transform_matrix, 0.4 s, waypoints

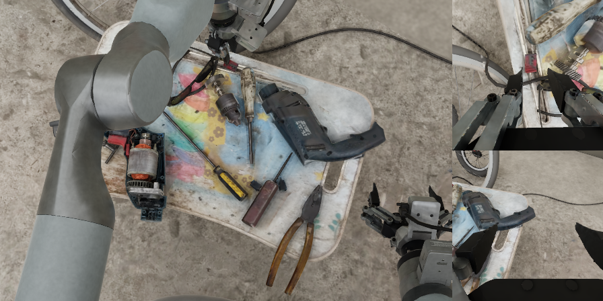R 421 -205 178, 81 14 -57, 17 -99 0, 92. L 644 154 55, -4 -10 -99, -96 27 2, 29. Camera 115 31 1223, 27 7 -96, 24 -97 0
right matrix: 0.566 0.167 0.808 0.421 0.098 -0.986 0.135 -0.205 0.819 0.002 -0.574 0.178; gripper: 0.092
left matrix: -0.263 -0.964 -0.044 0.644 -0.959 0.266 -0.099 0.154 0.107 0.016 -0.994 0.055; gripper: 0.029

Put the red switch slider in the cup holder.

left matrix: -0.245 -0.969 -0.031 0.647 -0.962 0.247 -0.117 0.153 0.121 0.002 -0.993 0.046; gripper: 0.030
